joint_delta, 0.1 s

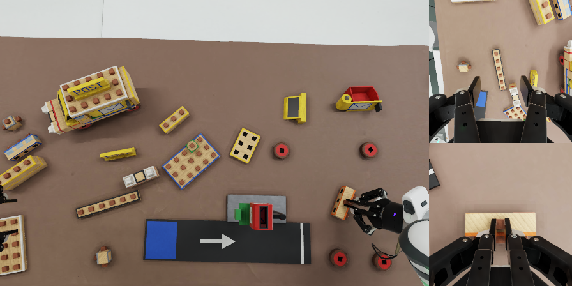R joints 10 -16 -22 -160 42 146 -110, 397 -411 50, 20 44 -88, 90 -43 -1, 13. L joints 4 -31 -6 -132 -3 101 -94, 389 409 293, -1 0 -100, 99 12 -1, 57. Camera 450 10 878, 15 -2 -99, 0 -100 2

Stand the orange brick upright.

R514521485516535499460487 L500500500500500500500501
